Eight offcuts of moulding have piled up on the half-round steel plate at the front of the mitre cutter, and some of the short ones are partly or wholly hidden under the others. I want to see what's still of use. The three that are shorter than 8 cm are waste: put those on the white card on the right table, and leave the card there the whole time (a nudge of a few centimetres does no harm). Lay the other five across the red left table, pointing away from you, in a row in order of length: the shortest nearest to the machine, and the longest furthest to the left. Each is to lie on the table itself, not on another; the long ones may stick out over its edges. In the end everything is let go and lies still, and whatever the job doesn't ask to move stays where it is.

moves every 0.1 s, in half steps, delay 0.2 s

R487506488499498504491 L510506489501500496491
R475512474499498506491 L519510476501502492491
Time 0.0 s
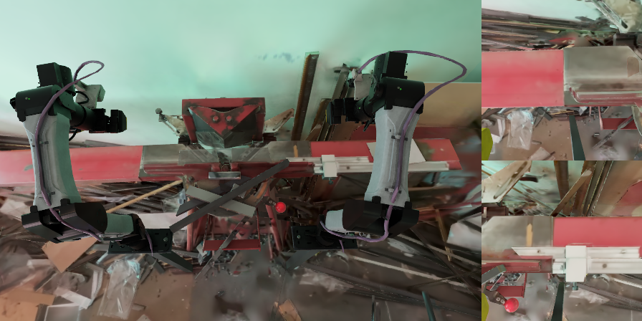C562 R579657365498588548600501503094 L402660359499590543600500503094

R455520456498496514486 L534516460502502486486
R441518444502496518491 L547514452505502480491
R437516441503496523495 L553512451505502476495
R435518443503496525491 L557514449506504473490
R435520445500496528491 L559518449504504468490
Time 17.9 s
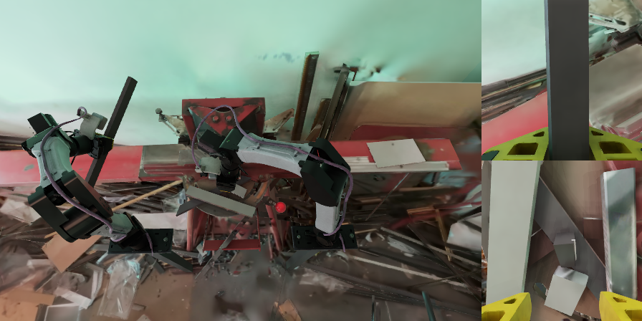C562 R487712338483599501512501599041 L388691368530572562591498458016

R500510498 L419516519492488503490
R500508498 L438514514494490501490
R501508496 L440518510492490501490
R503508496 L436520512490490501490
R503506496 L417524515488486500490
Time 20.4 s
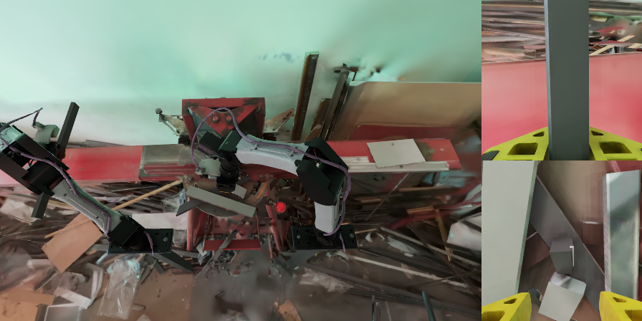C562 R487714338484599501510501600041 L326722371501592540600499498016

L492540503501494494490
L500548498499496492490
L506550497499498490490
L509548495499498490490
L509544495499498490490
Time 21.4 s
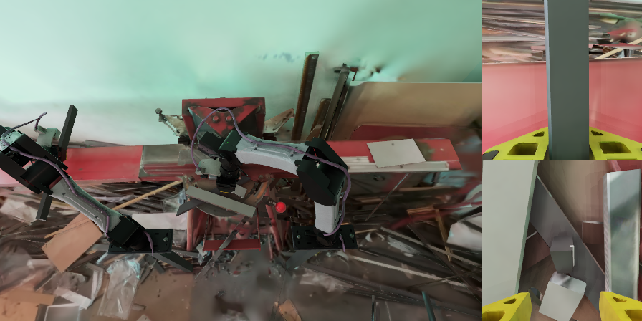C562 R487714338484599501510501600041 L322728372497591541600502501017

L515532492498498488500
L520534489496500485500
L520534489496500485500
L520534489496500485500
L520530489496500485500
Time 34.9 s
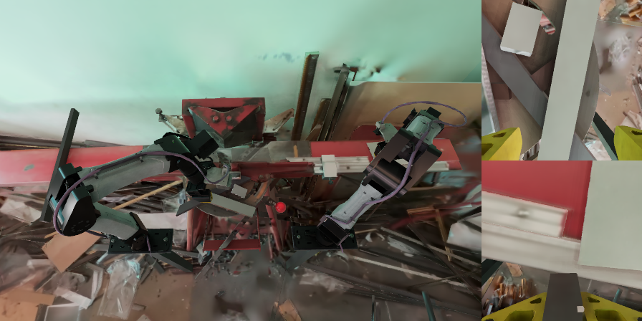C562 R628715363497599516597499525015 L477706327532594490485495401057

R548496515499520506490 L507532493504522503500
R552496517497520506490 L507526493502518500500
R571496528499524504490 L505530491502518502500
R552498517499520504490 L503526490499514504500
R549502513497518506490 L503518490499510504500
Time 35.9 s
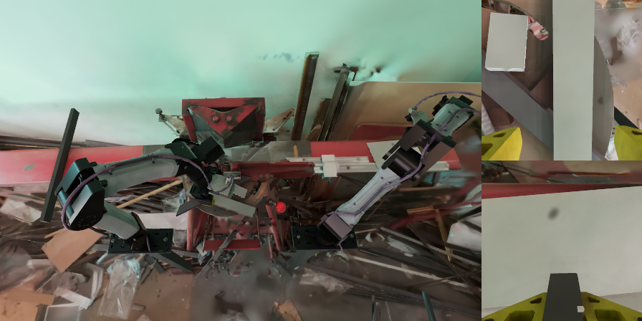C562 R657717377502598519600498503015 L479713327531595490469500405057

R548530515495516505490 L497506492
R536526505495514505490 L497504492
R517530494495510505490 L497500494
R505528491495508505490 L499500496
R505528493496506503490
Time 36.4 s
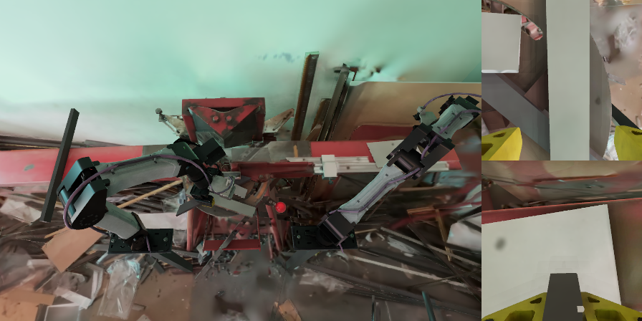C562 R666723381501598518600500495015 L479714326529595489467499406057

R505532493496504503490
R505532493496504503490
R505526493
R503524492
R503524490
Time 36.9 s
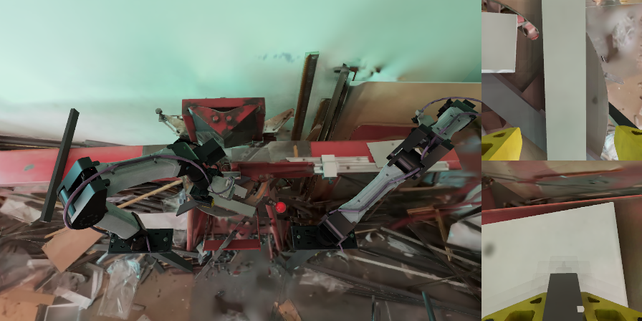C562 R666727381500599517600501494015 L479714326529595488467498406057

R501526490
R501524490
R501522490498504502515
R501518490498504502515
R501510490498504502512
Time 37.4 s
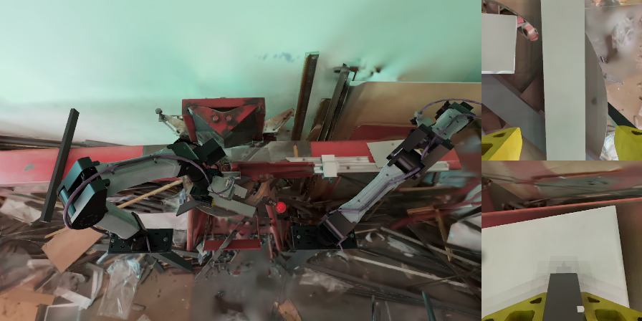C562 R667730381500598517600501494015 L479714326529595488467498406057

R501508490
R501508490
R499508490
R499506490
R497508492
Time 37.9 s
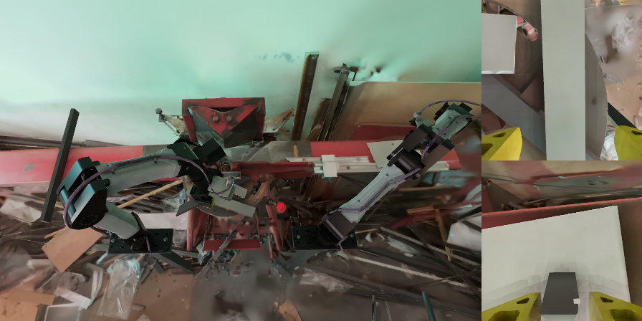C562 R667731381500598518600501494028 L479714326529595487467498406057

R499504496
R498504498
hold
hold
hold
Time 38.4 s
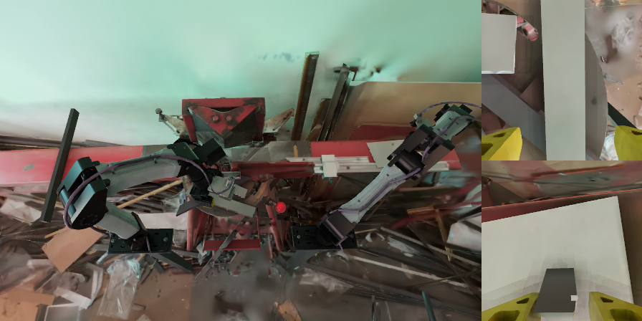C562 R667732380500599517600501492028 L479714326529595487467498406057

hold
R500480502504500499500 L502516498
R502460502508500497500 L506532497
R502434502514500498500 L508552497
R501410504519500496500 L514562498
R495386505521498497500 L516554500
R493368509523498495500 L518542504505498495500
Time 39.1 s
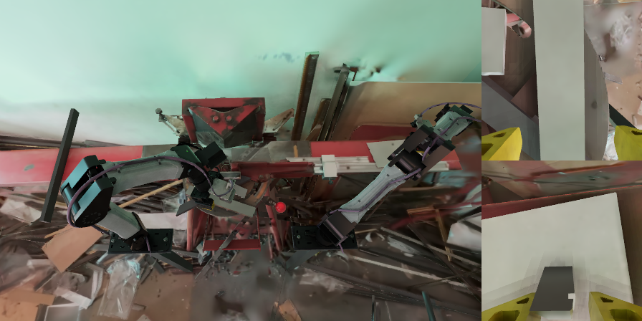C562 R667731379499599517600503491028 L479721325527595486466496406057

R477368503521496495500 L517526506505496493500
R462378495519496496500 L515518506505496495500
R440396482514496502500 L513510506504496497488
R425414474514494504500 L510506503502498498488
R423430474511494506500 L504504503502498498493
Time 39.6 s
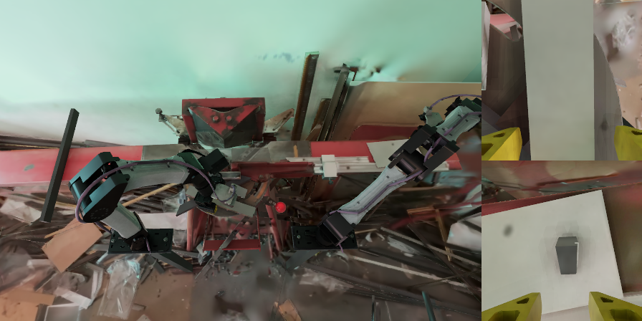C562 R665716377500597523600502491028 L480727325528595487466497406055

R420436477514494504505 L502504502
R422436481516494502505
R418440479518494502500
R441444492518494500500
R438448496518494500500 L500502500502498500460
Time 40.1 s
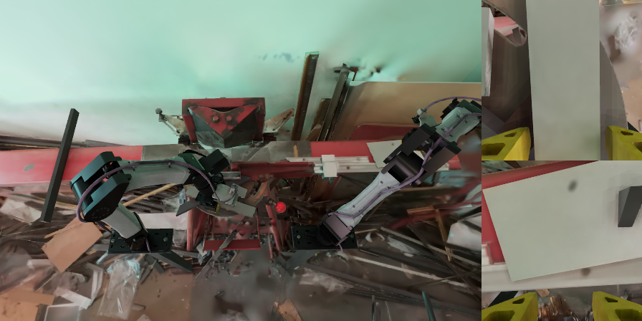C562 R648709367492597523599510491032 L481728325529595487466498406046

R430452493516494502500 L500500500502498500460
R411454484516492504500 L500500500502498500466
R430452493516494502500 L498500502500498500466
R430452493518494502507 L498500502502500500466
R425456488515494506507
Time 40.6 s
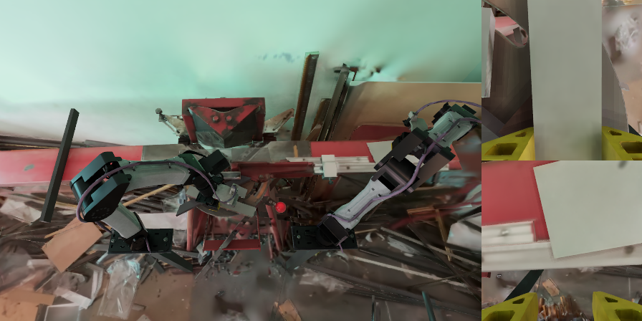C562 R635704362489596526599513494032 L481728325530595488467498406035

R410460480515494508500
R427460488513494506500
R425458488515496506500
R419462485513496508500
R404462477513494512500
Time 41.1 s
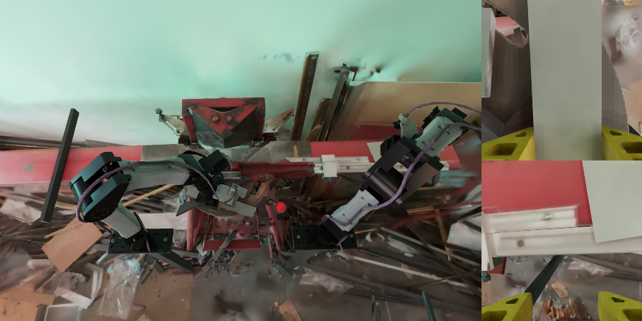C562 R624700358486594530599516496039 L481728325530595488467499406035

R421464485513494510500
R422462483513496510508 L498492502
R416466481513496512508 L498484502
R400466475512494514500 L498478500
R420466481513494510500 L500476500
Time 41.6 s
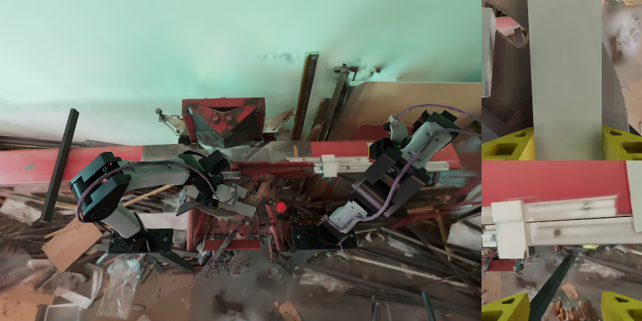C562 R612696354482593532598520498045 L481728325530595488467499406035

R420466481513496512500 L504458501
R414468478511496512500 L510442501
R401468473510494515500 L516426504
R418470479510496513500 L518434504499500494490
R418470477510496513508 L512442502
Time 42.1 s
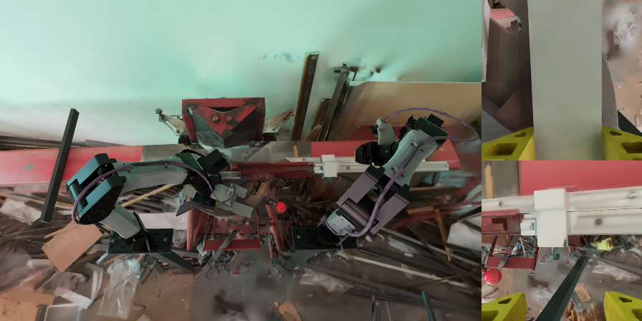C562 R597692348476591534597525502047 L480723325527596489467498406035

R414472476510496513508 L506450499
R401468471510494515500 L506446499
R421470475510496513500 L510450499
R421472475508498515500 L512460502499502494490
R417474473506498515500 L512472500499502494490
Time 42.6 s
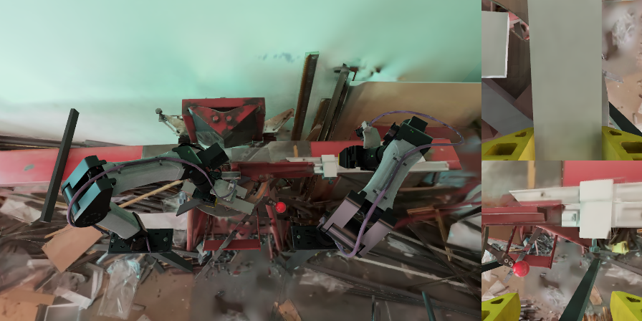C562 R583687343471588537596529506054 L480716325527596488467498406035

R403470471508496515500 L512476502499500494490
R423472476508498513500 L514476502501500492490
R425474474506500515500 L516476504501500492490
R421476473506502517500 L514478504501500492490
R409472468506500517500 L512484502499500494490
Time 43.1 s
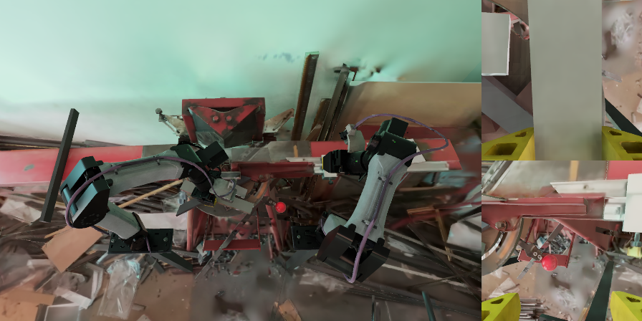C562 R569682339467586539594532509054 L480715325527596488467498406035

R431476475506502513500 L506492497
R440474478507506511500 L503498496
R448478483505508509500
R448478485505506507500
R459478490507510507500
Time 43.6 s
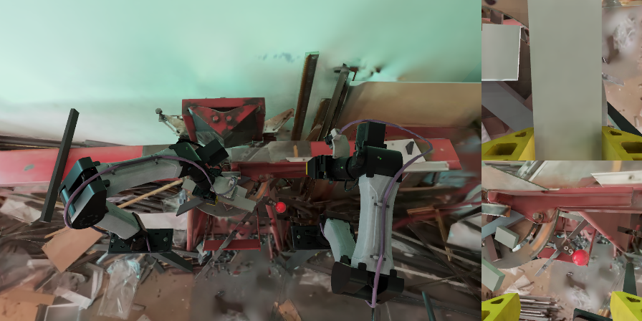C562 R555679333459583537591538514054 L481713325529595489467499406035

R472478498509514505500
R483480506511514506500
R487480508514512504500
R487480508514510504500
R485478508514506504500
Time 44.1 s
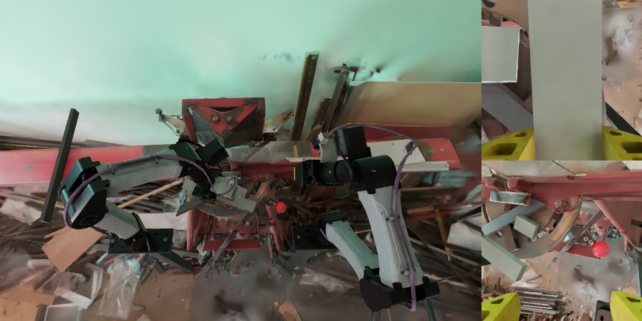C562 R547677329457583535590541513054 L481713325529595488467498406035

R485478506513506506500
R487476508515506506500
R483474506515504506500
R487474508517504506500
R492474511517504506500
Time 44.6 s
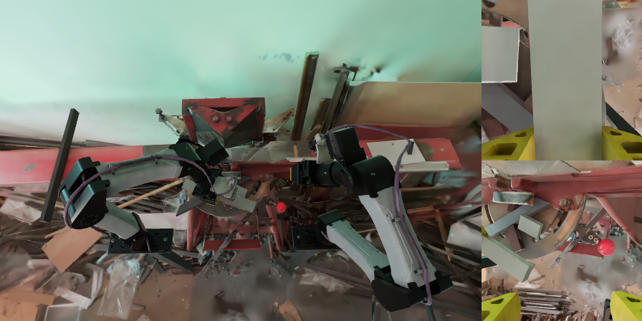C562 R544677328458584534590541512054 L481713325529595488467498406035

R498474514517504506500
R498476514515502506500
R496476512515502506500
R494476511515500506500
R497478510516500504500
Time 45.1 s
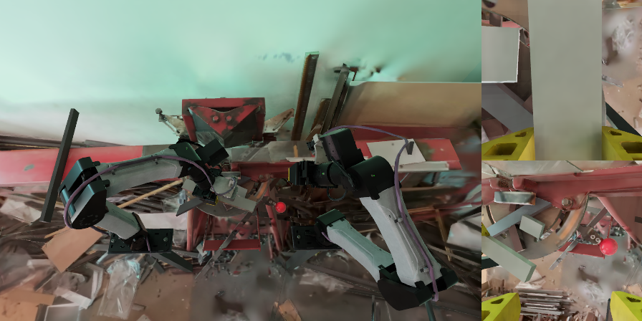C562 R543677327458584535591541511054 L481713325529595488467498406035

R497482508512500504500
R497488504506500501500
R498496502
hold
hold
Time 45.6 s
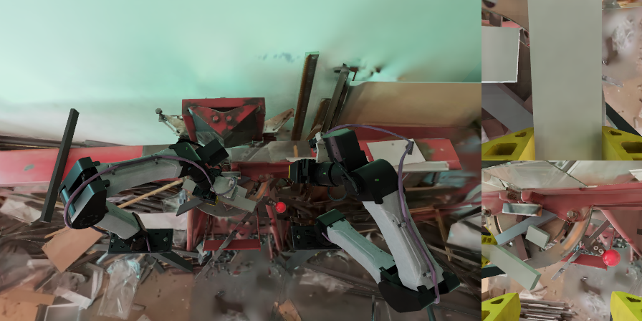C562 R543674329456580541590542513054 L481713325529595488467498406035

hold
hold
R486510498498494498500 L480500495
R472516498499488494500 L463500493
R456526500497480490500 L433500489
R449536505496480485500 L409498486
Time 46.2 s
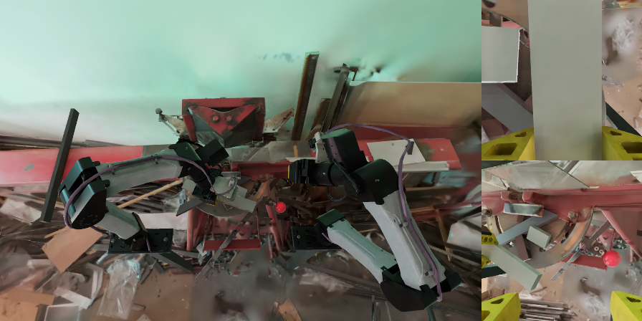C562 R542674328456580541590542515054 L481713325529595488467498406035

R450542509496482483500 L401500483
R454540510500482482500 L401500483498500502490
R456536510502482484500 L399502483496494503490
R457536508502480482500 L397502482496488503490
R471530508502486486500 L424504482494492503490
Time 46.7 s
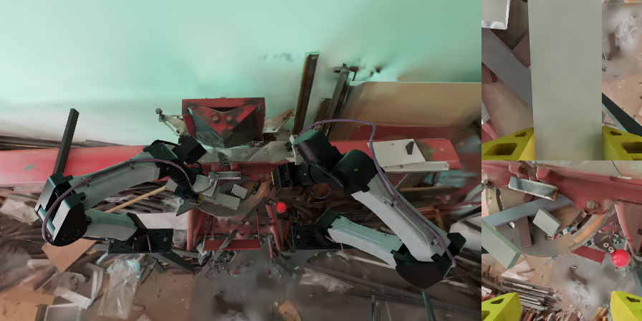C562 R531678328456584531589535531054 L466711326531595492472501404035

R471532506504482486500 L426506482494488501490
R471532506506478485500 L421506485492484501490
R464534501506472483500 L411504488492478501490
R459540503507468481500 L409500490492476501490
R459542505509466479500 L411502488492476499490
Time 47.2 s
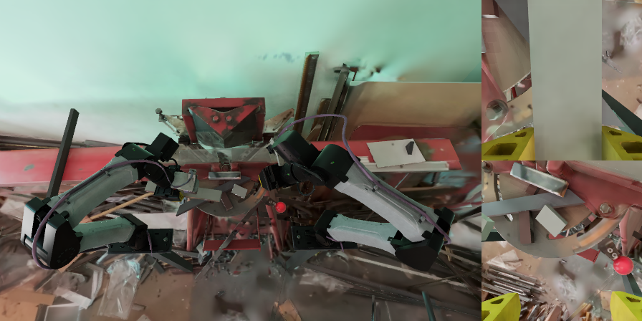C562 R523683329459587527587527542054 L450709328533594498488502401035

R465538505509468481500 L421504485490480499490
R465538505512466483500 L425504486492480499490
R463542507512464483500 L427502488490478497490
R467538506512468483500 L439500490492480497490
R469548506513466482500 L440494498495480495490
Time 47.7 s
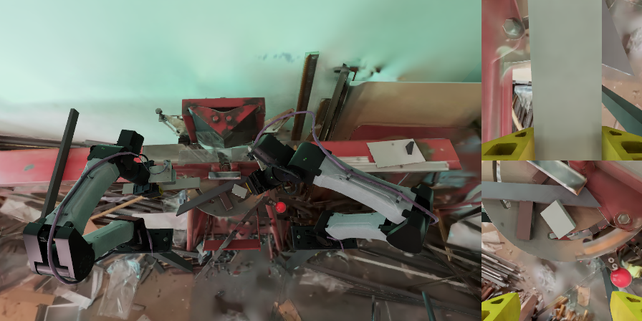C562 R514690329464591522579517559054 L432707331533594506512502401035

R469554506515464482500 L439490506497478494490
R475550507512468483500 L447490507497480494490
R477560507514464484500 L446490511499478494490
R476564511516462484500 L444488513499476494490
R483558508514466484500 L454490510499478494490
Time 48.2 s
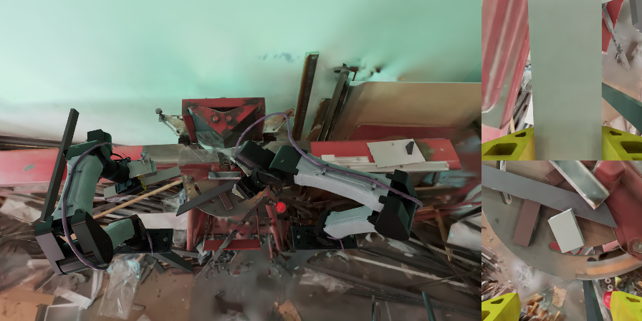C562 R506697330468592522567506574054 L417706334532594512534501406035

R483566510514466484500 L450490515499474494490
R484572512516464486500 L447490519499472494490
R491566509514468488500 L453492518499474494490
R495560507512474489500 L451492522501472494490
R495550509511478493500 L446492527501468494490
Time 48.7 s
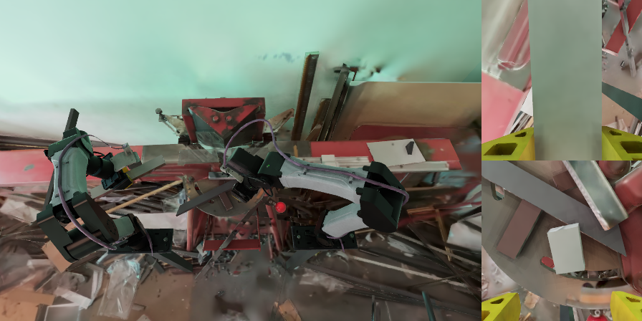C562 R501708332470593523551495586054 L405704339530594518552500415035

R497540508509482495500 L454494524501470494490
R504532503505488493500 L447494531503466494490
R506520501503492494500 L445494533503464494490
R508516499501494494500 L452494530501468494490
R513518496499496492500 L445496535503466494490
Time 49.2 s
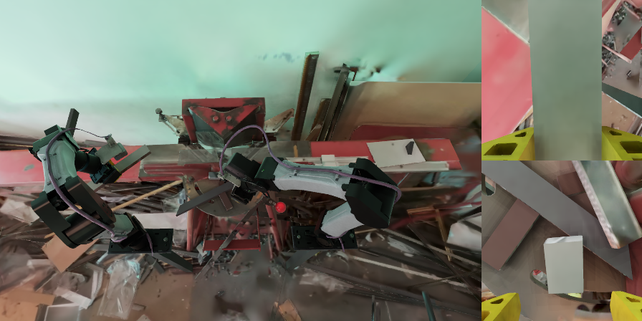C562 R499715334469592525543490590054 L393703344527593524568500427035

R515518496499496492500 L443498537503462494490
R515518494499496492500 L449500532503466494490
R511512495499498494500 L445504537503464494490
R506506499 L438504542503460496490
R504502499 L445504537503464494490
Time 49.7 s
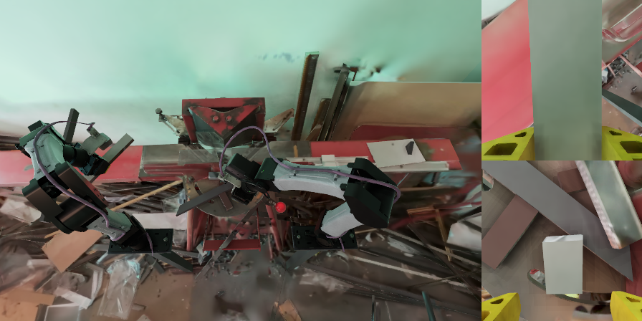C562 R500716334470592525540488591054 L381702352521593531583499445035

L440512540503462496490
L436518542503460496490
L440520540502464498490
L438534540504462499490
L438544538504462501490
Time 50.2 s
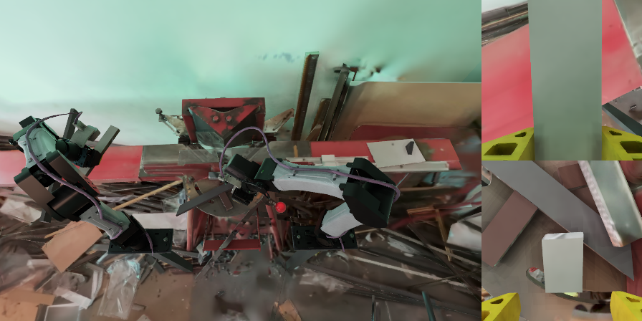C562 R500717334471592525540488591054 L371704359517592535593497463035

L438548538502462502490
L445566531502462502490
L454572524501462504490
L464574515501466504490
L475560507500474502490
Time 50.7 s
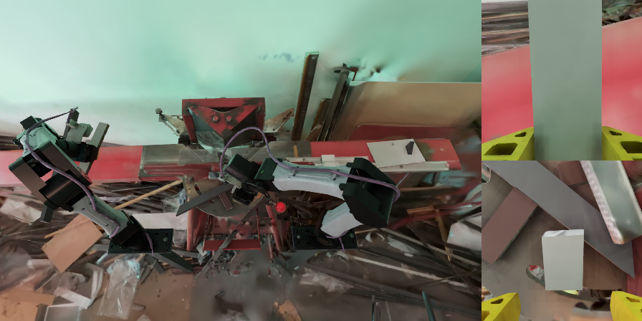C562 R501717333471593525540488591054 L362713366510591540599497483035

L481552506499480504490
L486546502499484504490
L492548499499486504490
L495548495498488502490
L497542494498492502490
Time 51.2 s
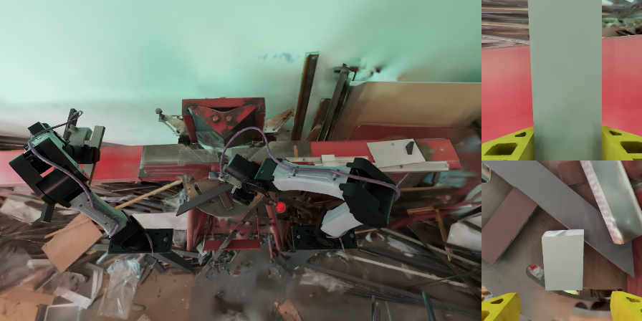C562 R501717333472593525540488591054 L358723368503591542600497498035

L497536496497494504490
L497534494
L499532494
L501534492
L503534492
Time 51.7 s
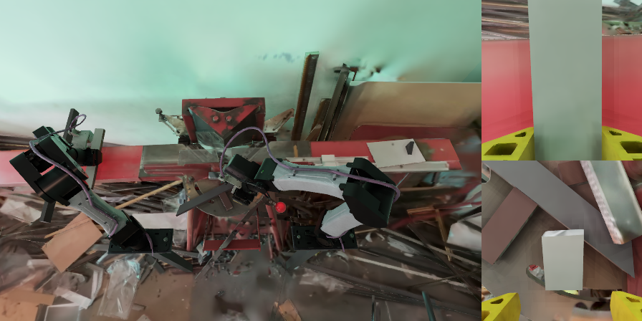C562 R501717333472593525540488591054 L357727369501590543600498502035

L505530491496500499516
L505526491496500499516
L505522491496500501515
L506520489
L508522487
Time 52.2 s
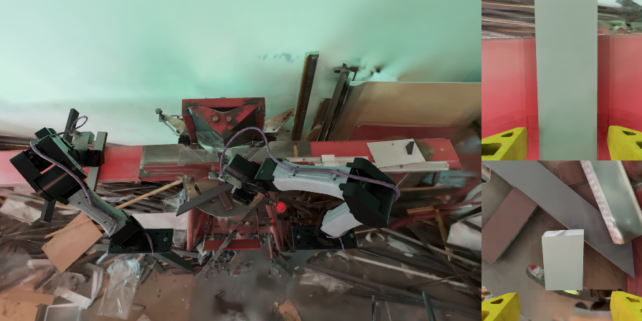C562 R501717333472593525540488591054 L357728369501590543600498502049

L508522487494500499500
L506518489494500499500
L503512494
L501506496
hold
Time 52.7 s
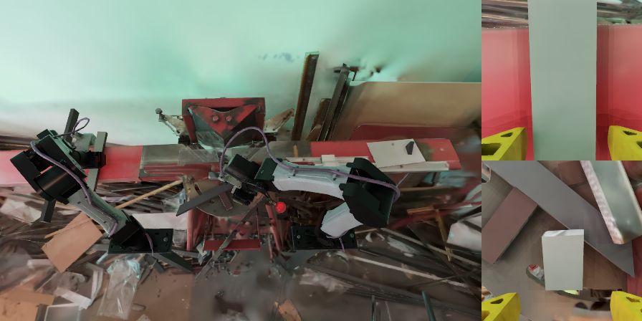C562 R501717333472593525540488591054 L357731368501591542600498502050

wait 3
R500516502498500500500 L502482500
R500534502496502497500 L502464500
R499554504 L500438500
R497572506495500495500 L497412504
R495568507 L497392506506500503500
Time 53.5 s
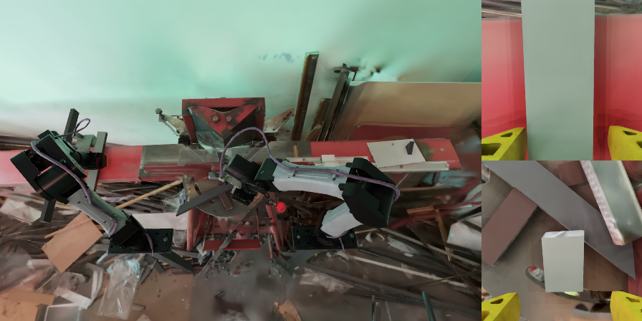C562 R501718333471593525540488591054 L358731367502592539600497502050

R490554511 L504390501504500499500
R487536508 L526402487503500494500
R487528506 L544412476501500490500
R494522503498498502489 L566422462502502486500
R498520500496498501489 L578426462504502484500
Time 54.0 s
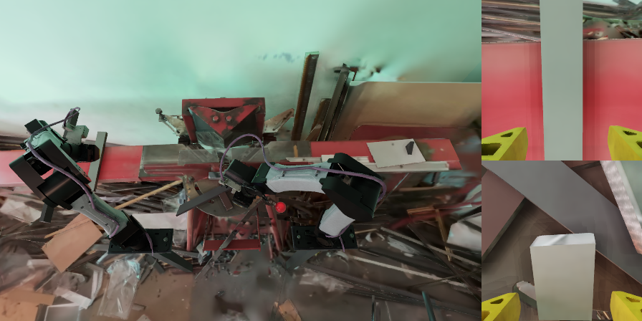C562 R501728335474594524541488590054 L358716367501592540600498502050

R500518498496498499494 L584436459505502480500
R500518498 L591448454503500478500
R503516496 L593454452501500476500
R503516496 L595456450501500476500
R503514496 L573464463502500482500
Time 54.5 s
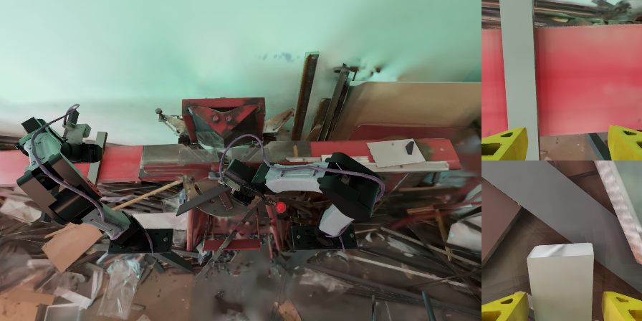C562 R500728335473593525541488590044 L370705360507591541600492501050

R500508498498498500460 L572464463503500480500
R500504498498498500460 L576462462503500480500
R500502498500500500467 L587458455503500478500
R500502498500500500467 L573464463505500480500
R500502498500500500467 L573464463505498480500
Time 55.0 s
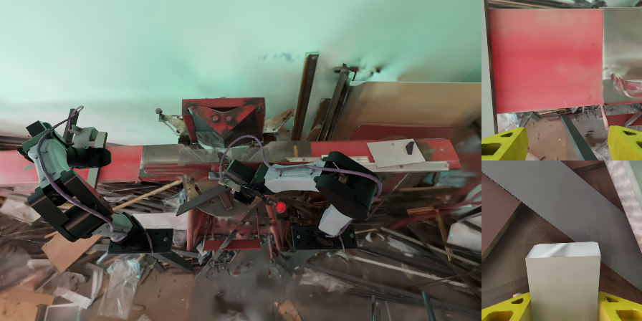C562 R500730335473594523540489591033 L383699353515590541599484500050

L578464460503498478500
L589460453503500476500
L572464463503500480500
L572464461501500478505
L576466460501500478505
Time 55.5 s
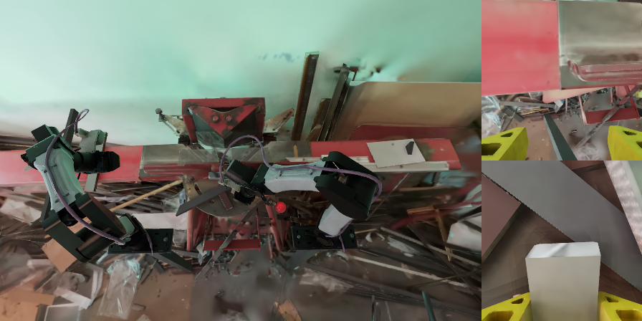C562 R500730335473593523540489591033 L396692345522587544597477498050

L587458453501500476500
L572464461503498480500
R502494498 L572464459501498478500
R502486498 L576464458499498478500
R502478498 L587456453501498478500
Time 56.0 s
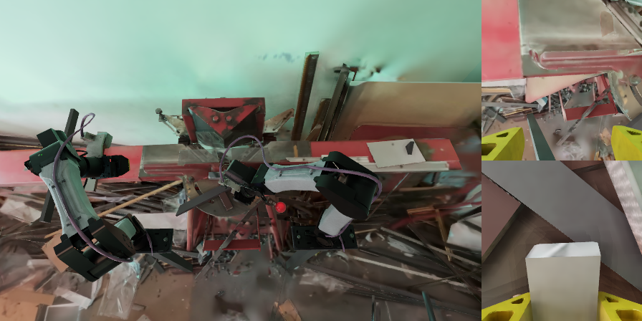C562 R500730335473593523540489591033 L406687339528585545595470497054

R502478498 L570460463502498482500
R500462498 L561460464502496482500
R496448497 L555460467500494482500
R492436499 L557458469502496484500
R486432502503502506490 L552458473504496484500
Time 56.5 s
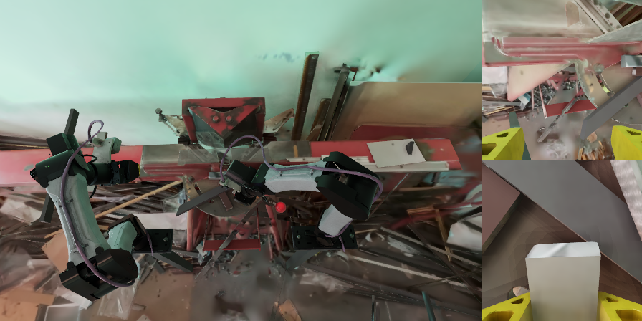C562 R502729334476595522540489591033 L419682332535583544593463496054

R488440502503502506490 L544462476504496486500
R490454501 L529468482504494488500
R492456501 L524474485501494490500
R488452502 L522474487503496492500
R485446504503502506490 L524472485505498495500
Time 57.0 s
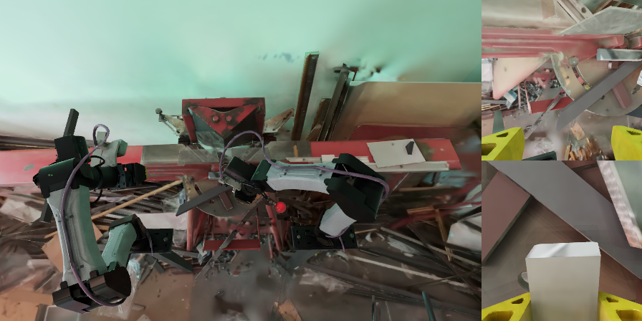C562 R502724334476595521540489591033 L426679329539581544591458496054

R483446504503502506490 L520472487507496495500
R485448504503502506490 L516474488506494497500
R488450502503502506490 L513474490506494497500
R490454503503502506490 L509476493506494499500
R488458502505502509490 L504478497506494499500
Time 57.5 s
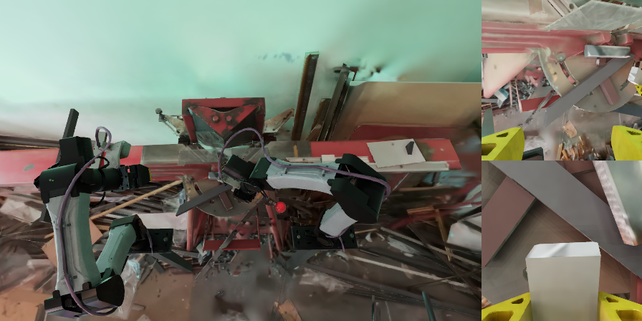C562 R501721333476595521540490591033 L430677326542580544589456495054

R487462504505502509490 L500480500508494501500
R487464504505502509490 L498480502508494501500
R487466504503502508490 L498480502510496501500
R487466504503502508490 L498480502510496501500
R487470504503502506490 L498484502508498501500
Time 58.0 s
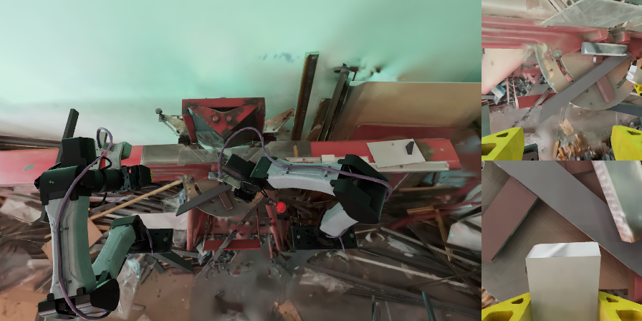C562 R501719333476595521540490591033 L431676325542580543589455497054

R492480503 L500490502
R498494502
hold
hold
hold
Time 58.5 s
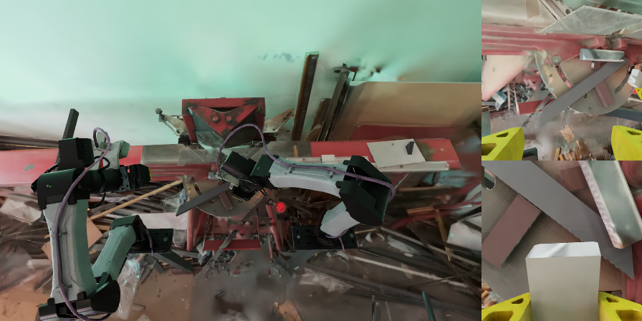C562 R499715334473594522541490591033 L431674326541578547589455496054

hold
R511488506500504500490 L514504502498506502500
R523474509500506500490 L527508506497512506500
R548466515500510500490 L541514510495520509500
R570464521500514500490 L542518518492518513500
R582474523498514498490 L539524523490514515500
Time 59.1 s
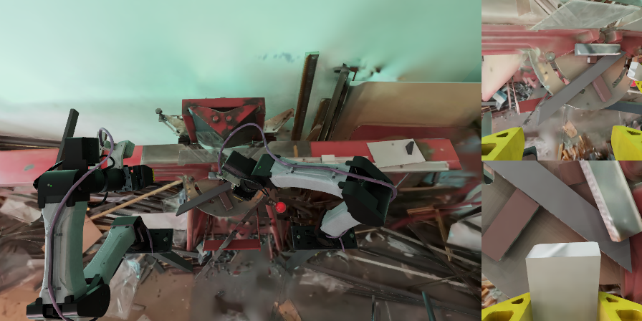C562 R501714334474594522542490590033 L434674325544579543589457488054

R591492516495512493490 L537524525490512517496
R598508509491510489490 L535522525494512517500
R600514507489510488490 L535518523496516518500
R573514500491504491490 L524510519498510512500
R569514499491504493490 L524508519500512512500
